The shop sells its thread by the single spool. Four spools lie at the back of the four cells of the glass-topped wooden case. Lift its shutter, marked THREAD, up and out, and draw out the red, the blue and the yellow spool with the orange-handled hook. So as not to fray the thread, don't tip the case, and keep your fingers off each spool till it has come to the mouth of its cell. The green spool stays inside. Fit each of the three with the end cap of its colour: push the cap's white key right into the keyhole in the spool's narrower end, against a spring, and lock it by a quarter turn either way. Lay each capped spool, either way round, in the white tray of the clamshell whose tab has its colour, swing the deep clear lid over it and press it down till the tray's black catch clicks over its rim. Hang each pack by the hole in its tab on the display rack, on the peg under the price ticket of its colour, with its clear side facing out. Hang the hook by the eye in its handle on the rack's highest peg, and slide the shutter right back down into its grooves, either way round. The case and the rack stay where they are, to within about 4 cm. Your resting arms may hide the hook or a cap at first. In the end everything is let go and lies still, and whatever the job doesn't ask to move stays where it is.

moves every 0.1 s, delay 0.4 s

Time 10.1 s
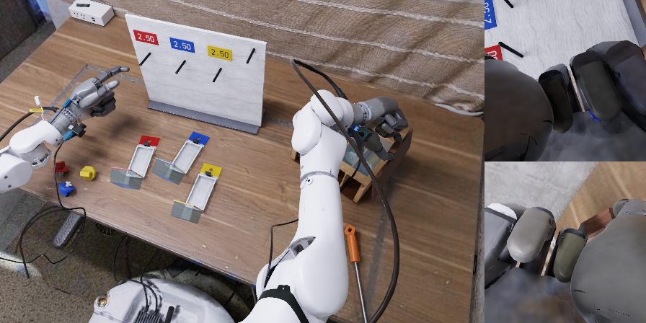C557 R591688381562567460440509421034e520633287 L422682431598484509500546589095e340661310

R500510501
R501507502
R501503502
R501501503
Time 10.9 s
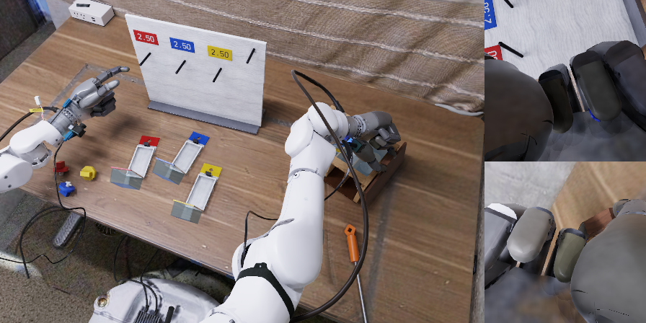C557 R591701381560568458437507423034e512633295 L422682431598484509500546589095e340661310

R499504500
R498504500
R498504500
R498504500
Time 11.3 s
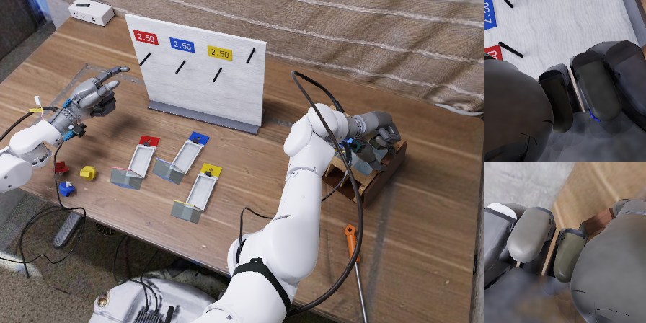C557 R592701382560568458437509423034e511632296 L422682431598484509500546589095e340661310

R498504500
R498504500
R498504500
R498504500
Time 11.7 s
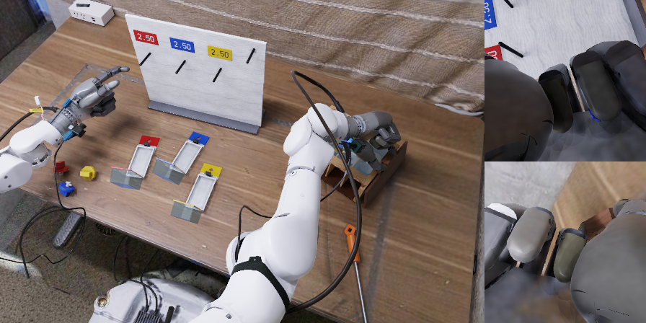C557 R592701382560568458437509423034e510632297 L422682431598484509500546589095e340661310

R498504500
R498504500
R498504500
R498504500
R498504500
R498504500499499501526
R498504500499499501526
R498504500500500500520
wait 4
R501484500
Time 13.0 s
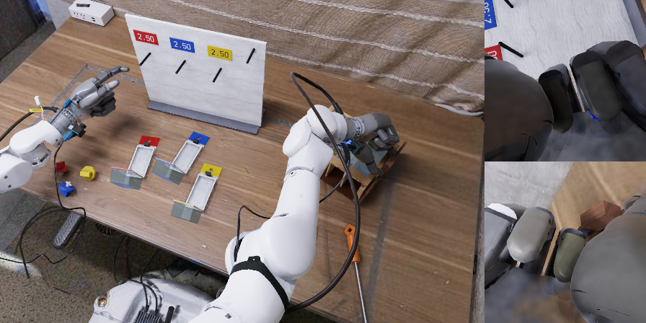C557 R591703382560568458437508423053e510632297 L422682431598484509500546589095e340661310

R501468500
R501465496503501501500
R499472491506503502500
R495486482510506504495
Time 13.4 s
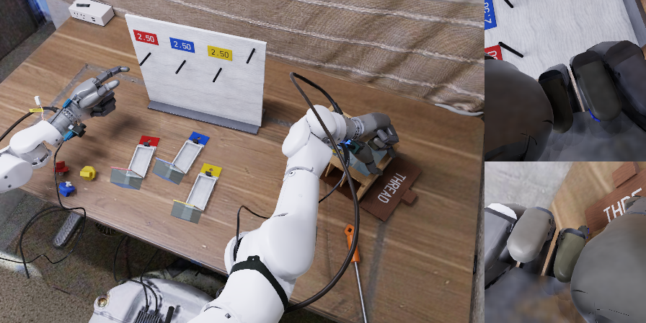C557 R591702382560568458437508423053e511632296 L422682431598484509500546589095e340661310

R491496476514509506495
R490504471516510507493
R489508471516509507495
R489511470515509507494
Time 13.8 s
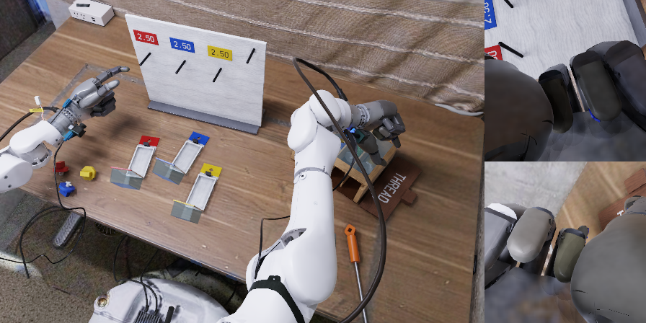C557 R590690381557572460434511425053e518634288 L422682431598484509500546589095e340661310

R488513470515510507500
R488515470515510508494
R486516470515509508500
R487516469515510507500
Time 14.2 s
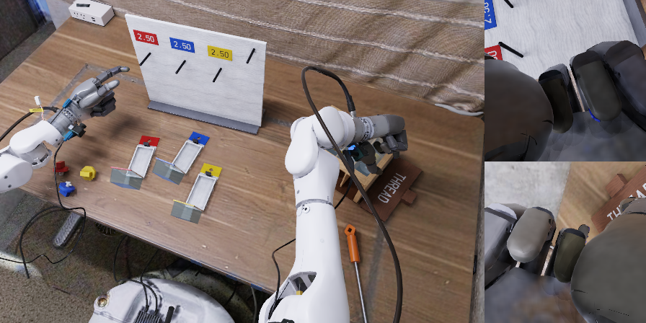C557 R585690372545585472424520438044e522642274 L422682431598484509500546589095e340661310

R487517470515510507500
R486519471515509508500
R485520471515509508500
R485521470515510508500
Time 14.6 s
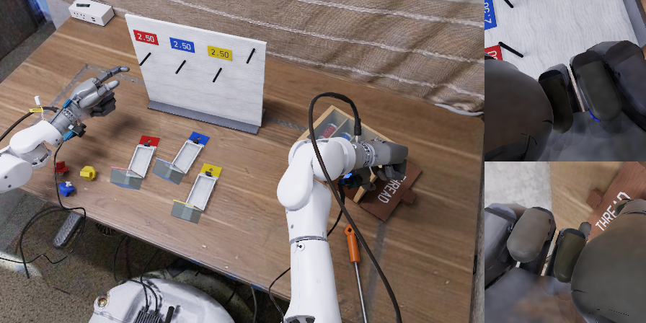C557 R581693361532594487414524455036e521649261 L422682431598484509500546589095e340661310

R485523470515510508500
R485524472513509508500
R487523475511508507500
R490519480509506505500
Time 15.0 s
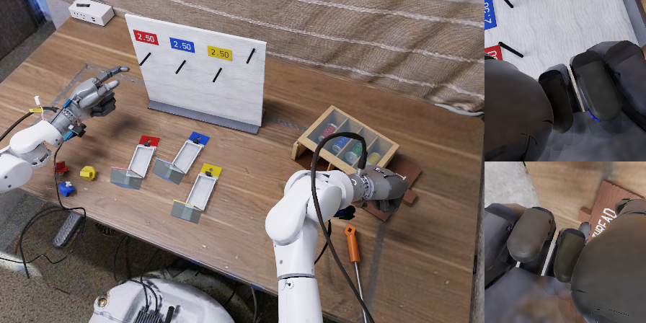C557 R576699351522597506407523472036e517656248 L422682431598484509500546589095e340661310

R492516483507505504500
R493513486506504504500
R494510489505504503500
R496508491504503502500
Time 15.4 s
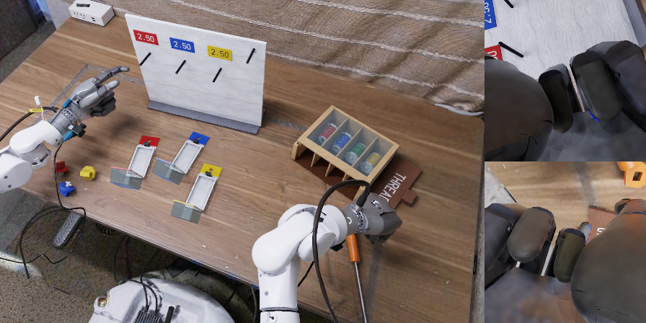C557 R572706342515596522403518487036e509661238 L422682431598484509500546589095e340661310

R496508493503502502500
R497507493503502502500
R497506493503503502500
R497506493503503502500
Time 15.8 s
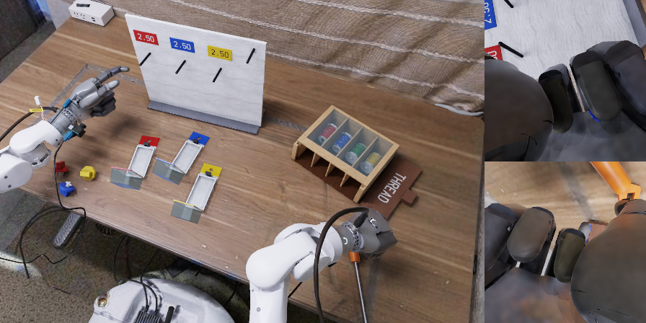C557 R569710338512595529401515493036e504664232 L422682431598484509500546589095e340661310

R498505495502502502500
R499503497
hold
hold
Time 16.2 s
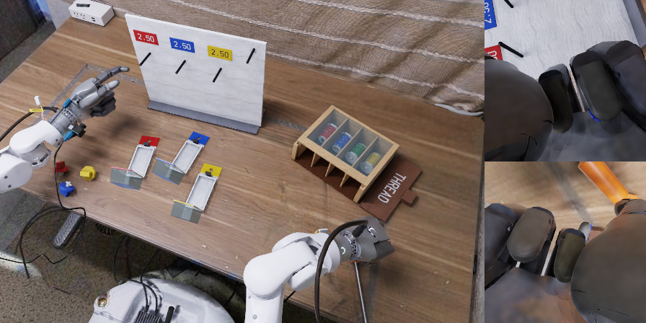C557 R568712336511594533401513496036e500665230 L422682431598484509500546589095e340661310

hold
R500508499
R501515499501500500500
R500519498
R500512497
R500509498
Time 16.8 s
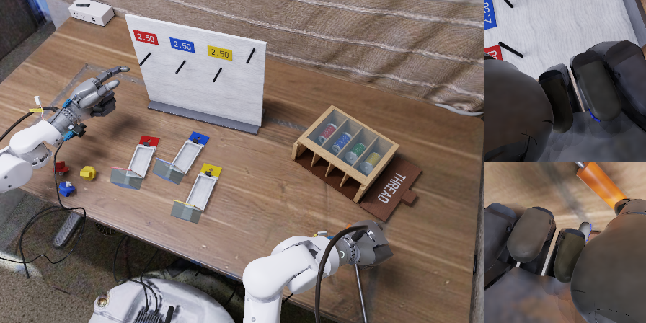C557 R568713335511593534401512498036e499666230 L422682431598484509500546589095e340661310

R501509499501501500500
R500510499
R499510499
R500509499
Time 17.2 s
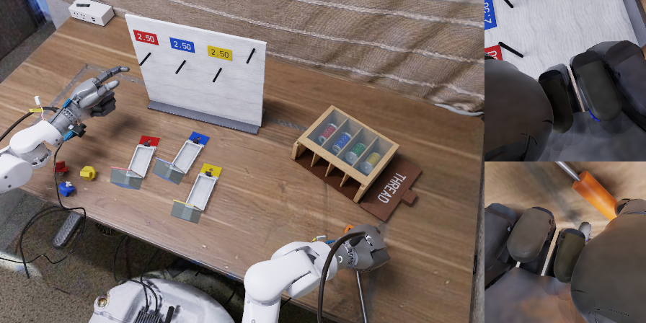C557 R568718335510593535401512498036e497667230 L422682431598484509500546589095e340661310

R500509499
R500507499
R500504500500500501465
R500503500500500501465
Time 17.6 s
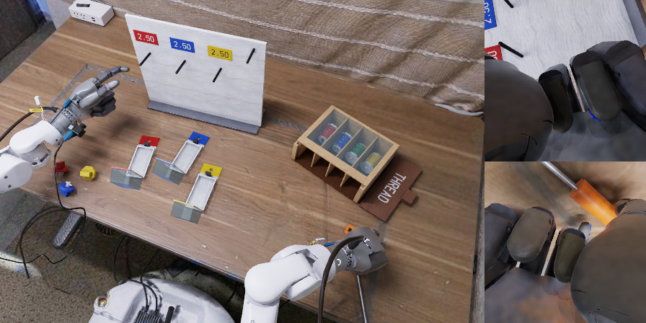C557 R568721335511593536401512498036e495667230 L422682431598484509500546589095e340661310

R501501499500501500486
R500502499500501500486
R500502499500500501486
hold
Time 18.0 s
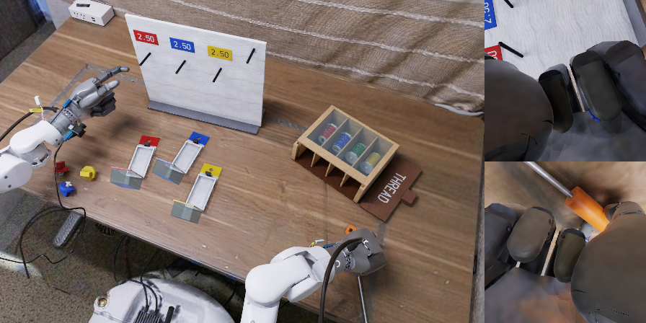C557 R568723335510593536401512498018e494668230 L422682431598484509500546589095e340661310

hold
hold
hold
R497493500499497500490
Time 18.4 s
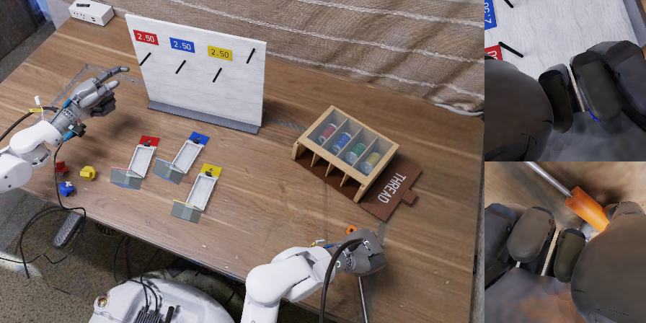C557 R568723335511593536401512499018e494668230 L422682431598484509500546589095e340661310

R495485502499493500490
R493481505500486499490
R492481506501482498490
R492485503501480497490
R492487503500480497490
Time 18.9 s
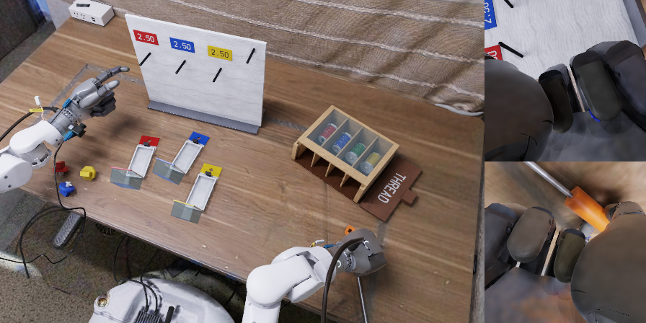C557 R567723335508593535401510496018e496667228 L422682431598484509500546589095e340661310

R492489503500480498490
R492489505500480498490
R493491504500480497490
R494493504500480497490
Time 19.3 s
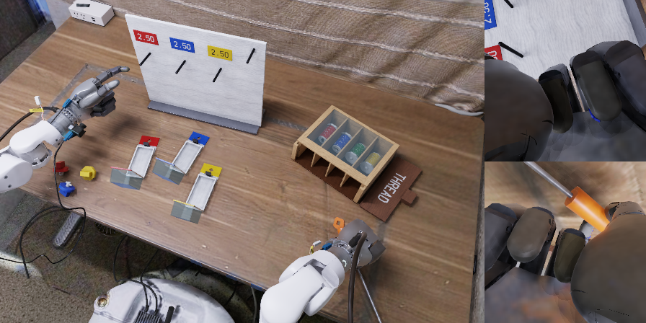C557 R561718338498593537405510470018e501662219 L422682431598484509500546589095e340661310

R493495504500480498490
R493496505500480498490
R493497506500480498490
R493497507500480498490
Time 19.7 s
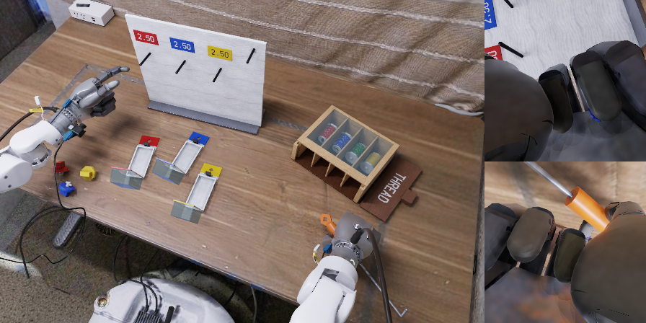C557 R556715341488593536418511444018e508656213 L422682431598484509500546589095e340661310

R493496509501480498490
R492497510501480498490
R492499510501480498490
R492499511501480499490
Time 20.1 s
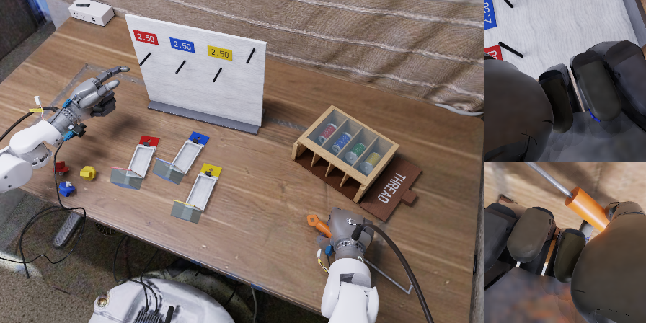C557 R550715342478593530438511423018e516649213 L422682431598484509500546589095e340661310

R492501512501480499490
R493501513501480498490
R498497511501488499490
R500496512502492499490
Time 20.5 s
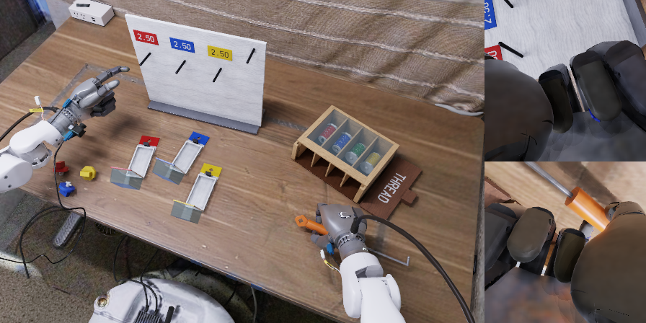C557 R544717344471593523463511408018e524644220 L422682431598484509500546589095e340661310

R497500510502490499490
R494502508501490500490
R497497510502494500490
R499498509502497500490
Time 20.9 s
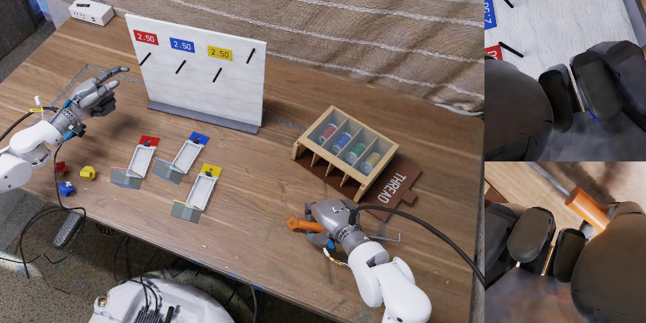C557 R541719346467593516485511402018e529642233 L422682431598484509500546589095e340661310

R498502506501498500490
R498504504501498500490
R498503505
R499500504
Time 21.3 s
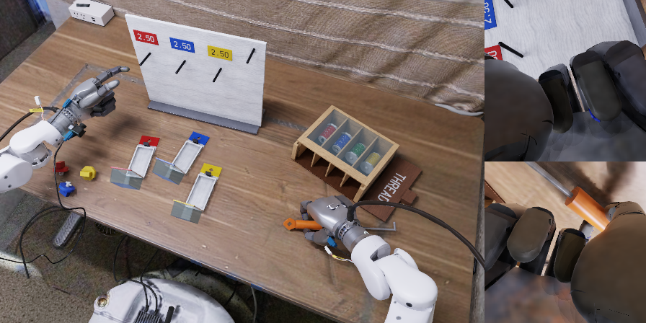C557 R540721348466593512495512401018e531641241 L422682431598484509500546589095e340661310

R498498503
R499498502
R499498502
R499498502
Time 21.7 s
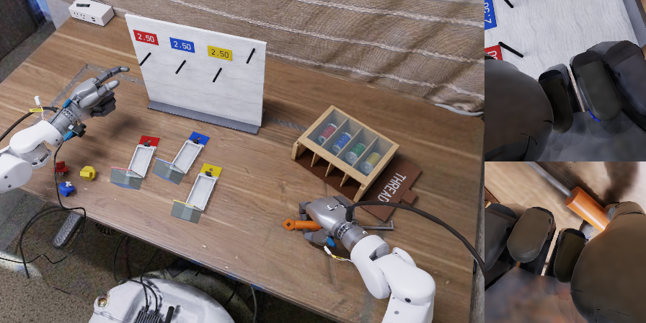C557 R539723348466593512497512401018e530642243 L422682431598484509500546589095e340661310

R499498502
R499498502
R499499502
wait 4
R500500500500499500514
R500500499500499500514
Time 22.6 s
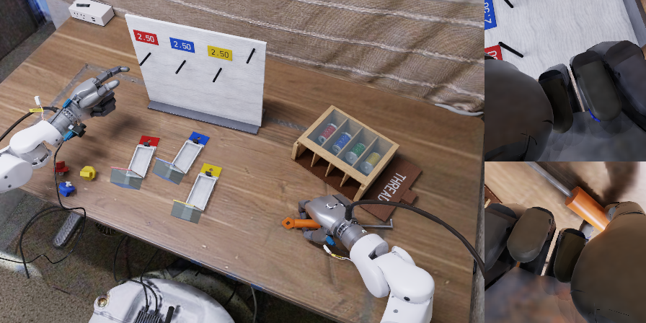C557 R539723349466593513497513401018e530642244 L422682431598484509500546589095e340661310

R501499500500500500511
hold
hold
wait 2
R501501499499501492500
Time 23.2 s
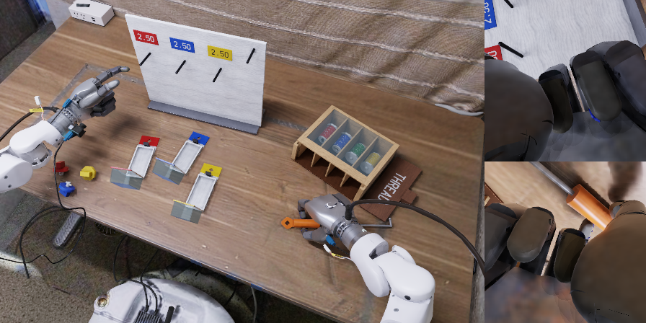C557 R539722349466593513498513401026e530642244 L422682431598484509500546589095e340661310

R501501499499502484500
R496499497499502482500
R494502494499501482500
R494502495499501481500
R494502496499502481500
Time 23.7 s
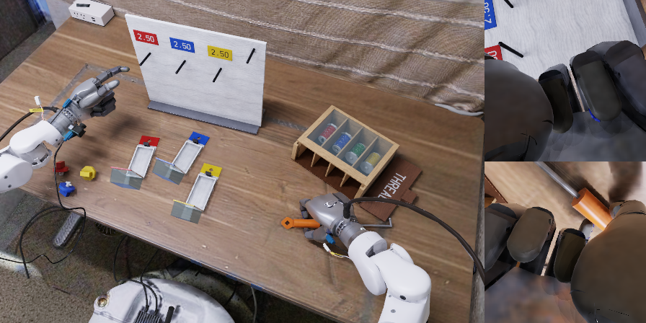C557 R540722350474596513497512401026e530642240 L422682431598484509500546589095e340661310

R493501497499502482500
R492501497499501483500
R492501499499501483500
R492502499499502483500
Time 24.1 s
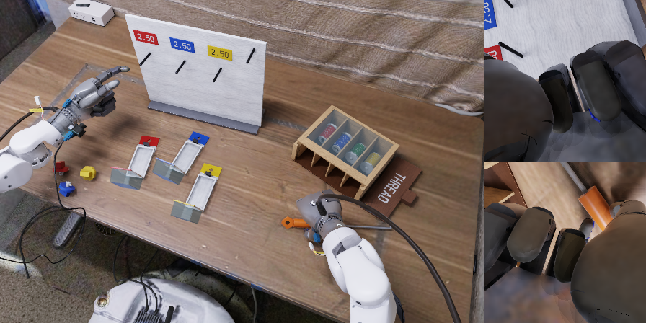C557 R541722350503599512497512401026e529642229 L422682431598484509500546589095e340661310

R491503500500502483500
R491504500500502483500
R491505500499502483500
R491504501499502483500
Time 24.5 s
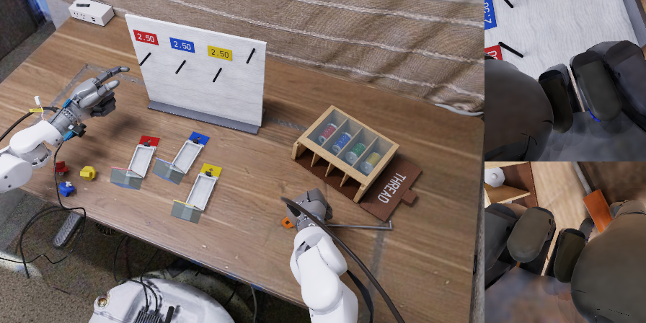C557 R542722349531595510497512401026e526644224 L422682431598484509500546589095e340661310

R491503503500502483500
R491504503500502484500
R491504502500501492500
R494504502
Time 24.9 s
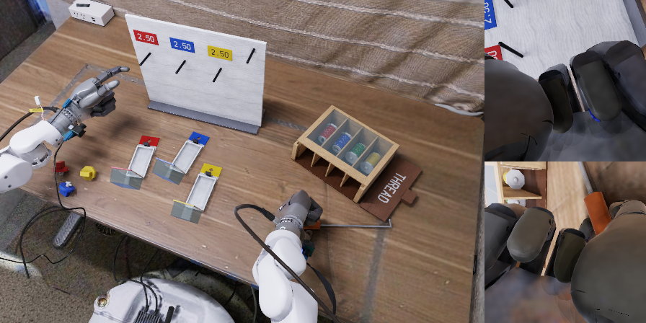C557 R542723348557582508497512401026e522649224 L422682431598484509500546589095e340661310

R498501502
hold
hold
hold
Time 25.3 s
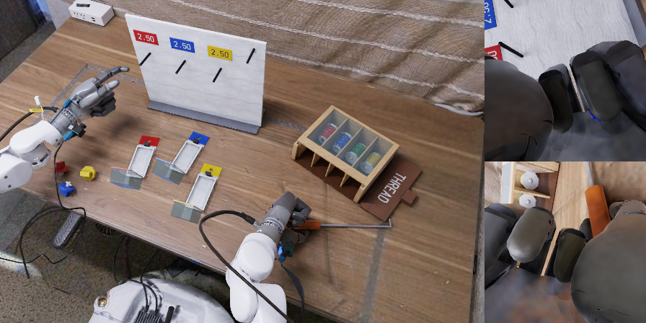C557 R540723349571570507497512401026e518654226 L422682431598484509500546589095e340661310

R500501501500499500500
R500501502
R500501501499499500473
R501501500499499500473
R501500500500499500485
R501500500500499500485
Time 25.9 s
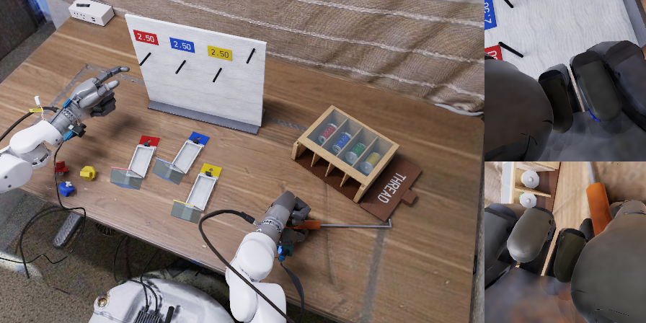C557 R540723349571570507497513401026e518654227 L422682431598484509500546589095e340661310

R501500500500500500485
hold
hold
hold
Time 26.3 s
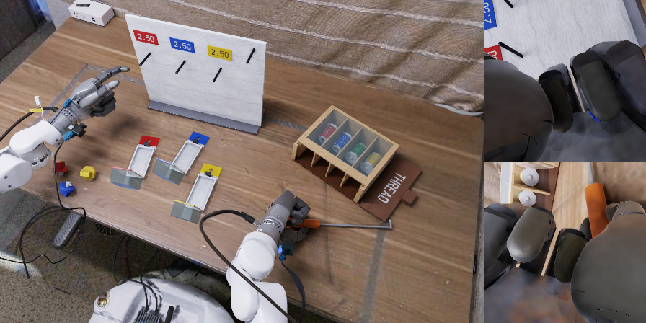C557 R540724350570571508499512401019e518653227 L422682431598484509500546589095e340661310

hold
R499486500500499500490
R497472500499498499490
R490460502497491497490
R483457504495486497490
R481462503494483496490
R481466504494482495490
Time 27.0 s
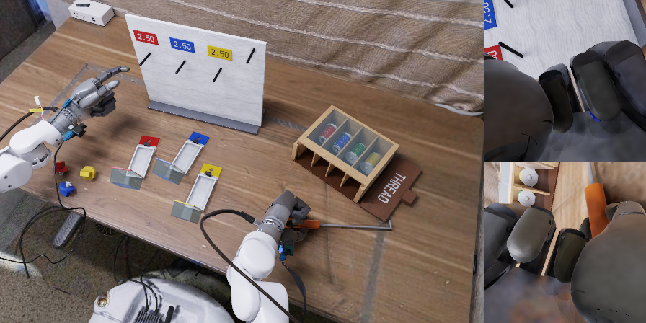C557 R540722349570571507499511401019e520652226 L422682431598484509500546589095e340661310

R480475504494482495490
R480479505495483495490
R479485504494483496490
R479488504494482496490
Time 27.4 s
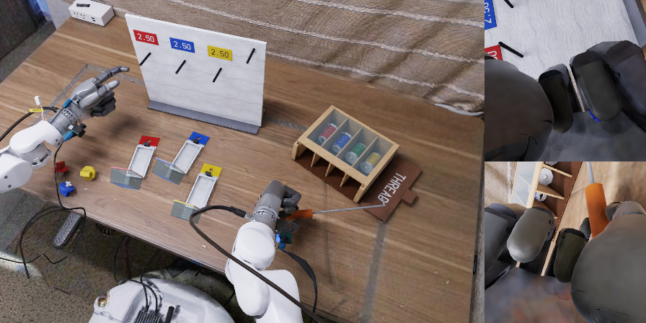C557 R532709349570570514518502402019e528642226 L422682431598484509500546589095e340661310

R479491505494482496490
R478495504493483496490e503499510
R478501505494484497490e499506511
R479504506496485498490
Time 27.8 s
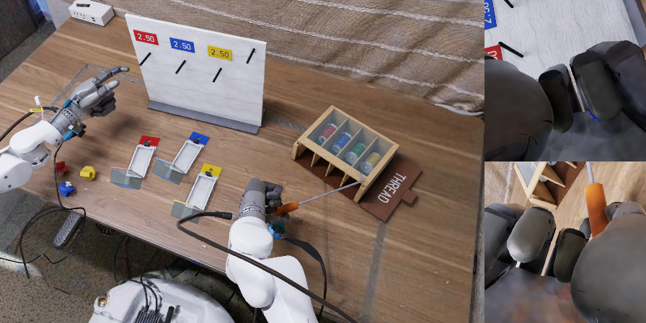C557 R523703349568569525541491409019e534634228 L422682431598484509500546589095e340661310

R485504505497490498490
R490506504497493499490
R491506504498494499490
R493506503499495499490
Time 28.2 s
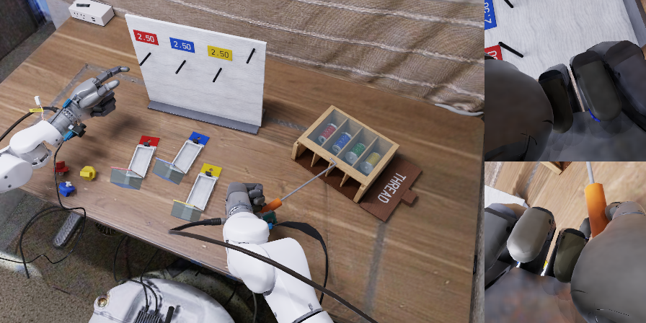C557 R514704349565568534561480423019e535632232 L422682431598484509500546589095e340661310

R493505503499495500490
R494504502499496500490
R495503502499497499490e497507503
R494504502499496499490e496507503
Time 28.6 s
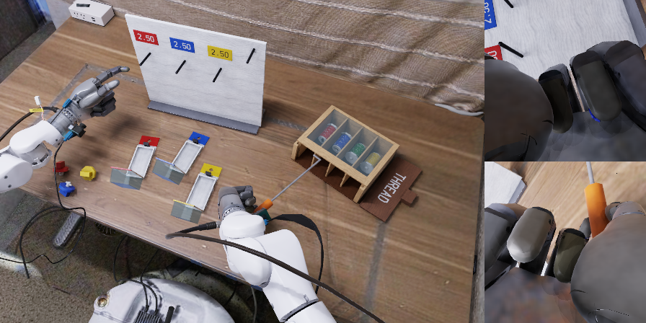C557 R510707350563569537568475431019e535634235 L422682431598484509500546589095e340661310

R493504503499496500490
R496502502
R498499502
R499498502
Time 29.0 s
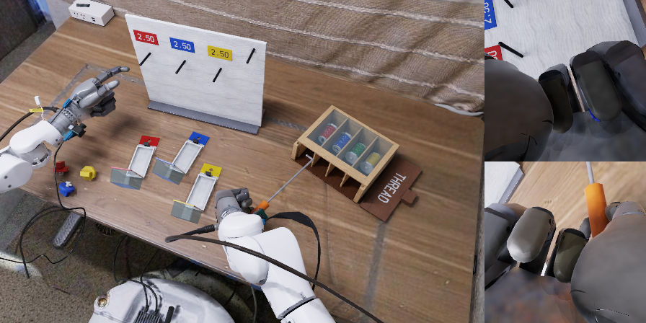C557 R509710350561569539572473436019e534635236 L422682431598484509500546589095e340661310

R499498502
R499498502
R499499502
hold
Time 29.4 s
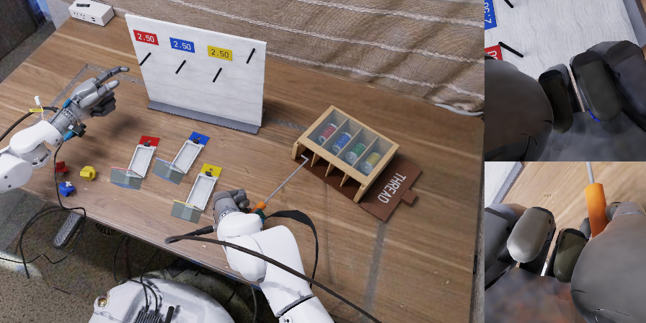C557 R507711350560569540573472438019e534636237 L422682431598484509500546589095e340661310

hold
hold
hold
R507500508
R515501515500498500490
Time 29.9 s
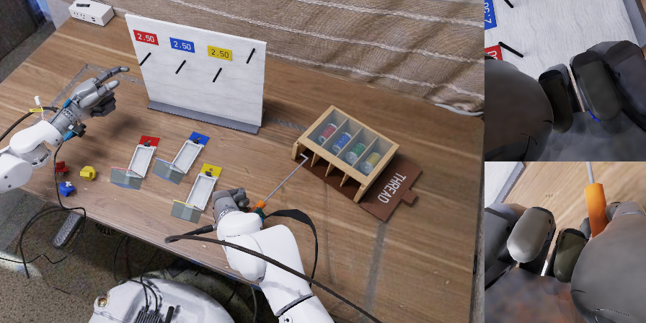C557 R507710350560569540573472438019e534636237 L422682431598484509500546589095e340661310

R523500523
R526499527
R519498522
R519497523
R522499526
R520498522
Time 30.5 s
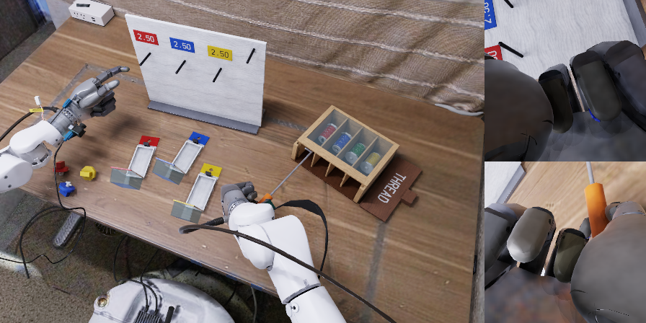C557 R513711357559569541575472440019e534636241 L422682431598484509500546589095e340661310

R515497518
R512499516
R515499517
R515499517
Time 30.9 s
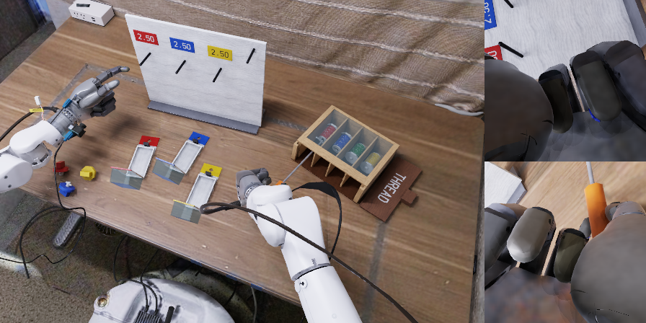C557 R521711366559569541575472439019e534637248 L422682431598484509500546589095e340661310

R519498522
R521498526
R520497525
R516497521
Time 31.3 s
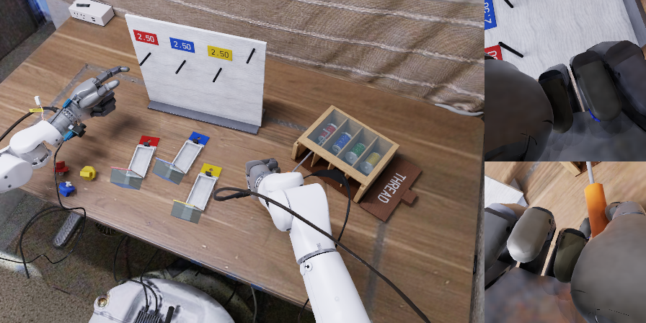C557 R526711372559569541575472439019e533637253 L422682431598484509500546589095e340661310

R510503511497501501490
R506507503494501503490
R498504496496500502490
R493500491
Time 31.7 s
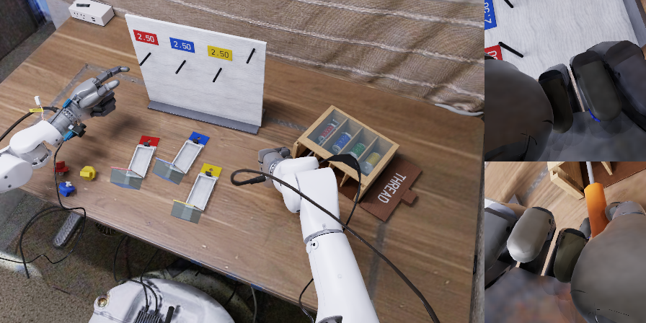C557 R534711381559569541574472439019e532636260 L422682431598484509500546589095e340661310

R488500485
R487502480
R484503476
R481503474
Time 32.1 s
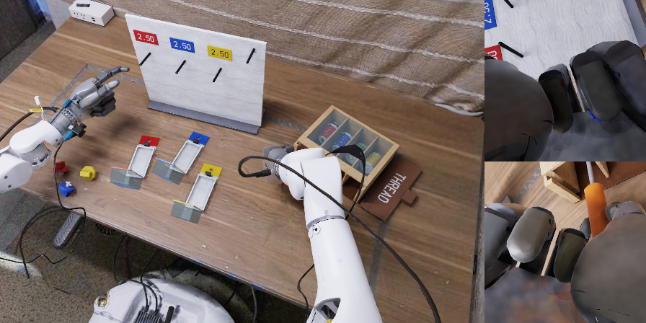C557 R534713381558572537575471440019e532635264 L422682431598484509500546589095e340661310

R480503472
R480503472e505497478
R481503472e505495479
R482503473
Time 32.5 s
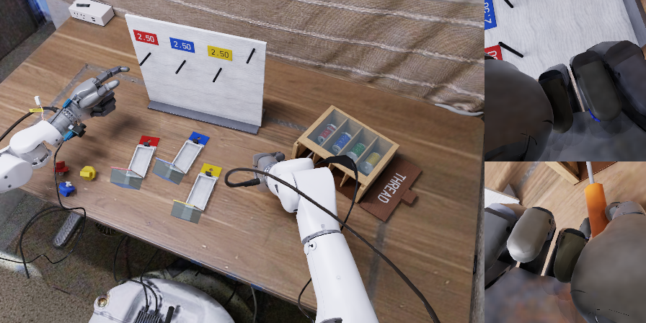C557 R528712374558572538575471440019e533636258 L422682431598484509500546589095e340661310

R481503472
R480503473
R481503474
R483503476
